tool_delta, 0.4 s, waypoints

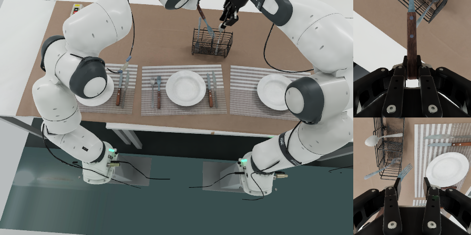R 206 722 712, -28 96 -2, 1 -1 -100, 42. L 89 703 804, 15 87 48, -84 37 -40, 15. Camera 1022, 0 94 35, 100 -1 0

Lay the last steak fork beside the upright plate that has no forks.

R443494514502502499499 L509544487495514470485
